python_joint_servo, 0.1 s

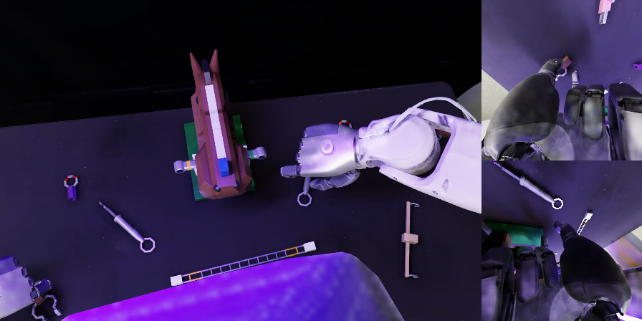R joints 96 -53 -26 91 -124 -12 25, 444 -146 100, 14 11 -98, -52 -84 -17, 30, tips -49 -72 195, -46 -113 199, -27 -77 97, -7 -80 92, 12 -87 82. L joints 128 -42 -109 100 -142 -51 -24, 312 388 42, 21 16 -96, 60 -80 0, 29, tips -47 72 189, -45 115 195, -27 81 96, -7 82 90, 12 88 79. Camera 173 13 798, 42 -6 -91, -13 -99 0
right.servo_j([1.667, -0.924, -0.452, 1.593, -2.172, -0.205, 0.430])
right.gripper.move(0.030)
right.move_thumb(-0.049, -0.072, 0.195)
right.move_index(-0.046, -0.113, 0.199)
right.move_middle(-0.027, -0.077, 0.097)
right.move_ring(-0.007, -0.080, 0.092)
right.move_little(0.012, -0.087, 0.082)
left.servo_j([2.241, -0.728, -1.904, 1.748, -2.481, -0.883, -0.413])
left.gripper.move(0.029)
left.move_thumb(-0.047, 0.072, 0.189)
left.move_index(-0.045, 0.115, 0.195)
left.move_middle(-0.027, 0.081, 0.096)
left.move_ring(-0.007, 0.082, 0.090)
left.move_little(0.012, 0.088, 0.079)

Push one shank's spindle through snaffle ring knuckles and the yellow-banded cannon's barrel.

right.servo_j([1.665, -0.902, -0.470, 1.574, -2.239, -0.219, 0.418])
right.gripper.move(0.032)
right.move_thumb(-0.049, -0.073, 0.195)
left.gripper.move(0.032)
left.move_thumb(-0.048, 0.073, 0.189)
